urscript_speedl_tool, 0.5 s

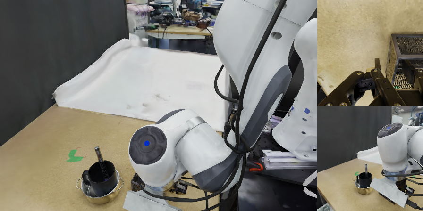R 23 572 335, 12 94 32, -93 0 36, 39. Camera 622, 0 59 81, 100 0 0

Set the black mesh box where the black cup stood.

speedl(in_tool([-0.014, -0.002, -0.029, 0.01, -0.01, 0.00]), a=5)
rq_move(139)
